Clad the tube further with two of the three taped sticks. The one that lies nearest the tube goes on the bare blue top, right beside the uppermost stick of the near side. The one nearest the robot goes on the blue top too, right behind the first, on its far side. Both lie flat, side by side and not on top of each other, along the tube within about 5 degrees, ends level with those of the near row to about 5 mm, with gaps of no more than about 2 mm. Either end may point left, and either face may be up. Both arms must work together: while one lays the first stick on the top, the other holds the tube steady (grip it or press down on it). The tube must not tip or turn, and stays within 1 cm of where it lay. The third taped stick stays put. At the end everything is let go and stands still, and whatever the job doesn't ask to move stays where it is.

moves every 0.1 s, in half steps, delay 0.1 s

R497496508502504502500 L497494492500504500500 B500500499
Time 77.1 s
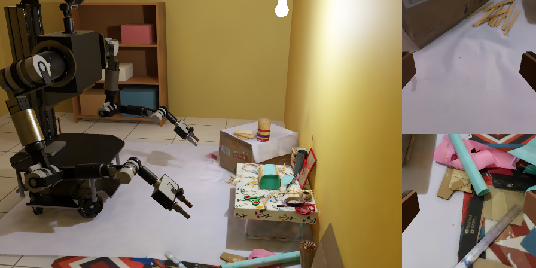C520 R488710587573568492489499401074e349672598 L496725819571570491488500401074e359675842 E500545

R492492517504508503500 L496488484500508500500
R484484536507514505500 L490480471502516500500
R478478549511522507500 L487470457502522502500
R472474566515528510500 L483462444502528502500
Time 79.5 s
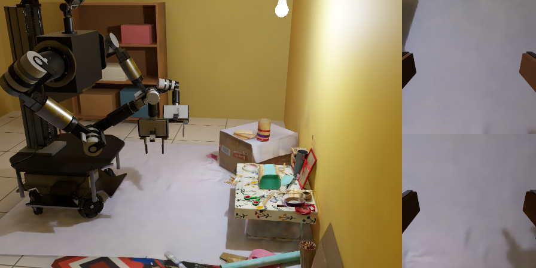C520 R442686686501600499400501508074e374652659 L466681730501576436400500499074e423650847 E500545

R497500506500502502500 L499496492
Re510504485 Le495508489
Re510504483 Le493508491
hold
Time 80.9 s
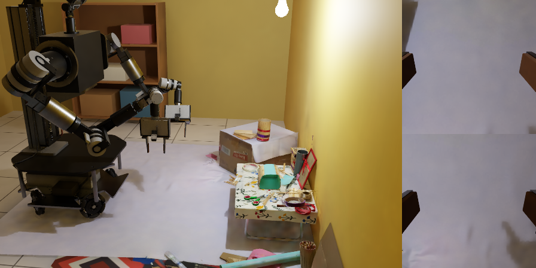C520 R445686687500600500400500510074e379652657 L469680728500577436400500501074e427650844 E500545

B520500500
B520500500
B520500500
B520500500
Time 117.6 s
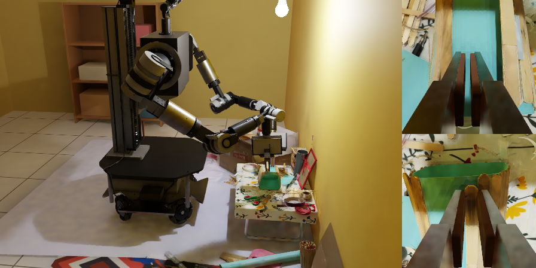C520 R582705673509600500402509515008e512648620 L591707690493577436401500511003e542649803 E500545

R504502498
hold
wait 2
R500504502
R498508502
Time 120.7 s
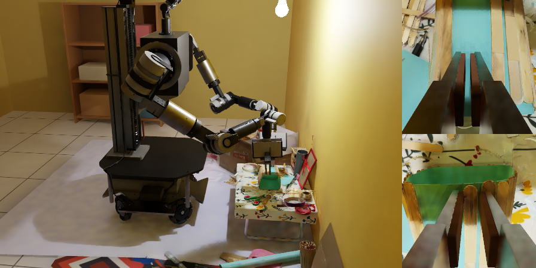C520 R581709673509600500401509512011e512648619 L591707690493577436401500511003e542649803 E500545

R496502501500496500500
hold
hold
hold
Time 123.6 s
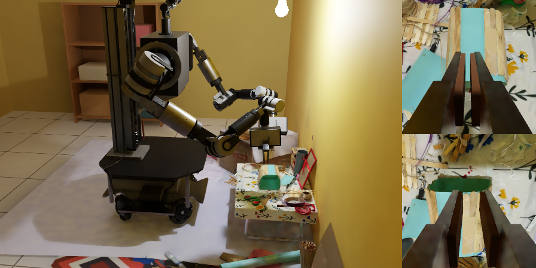C520 R577691665509600500401509510011e514648611 L592689699493577436401500511003e546646812 E500545

done
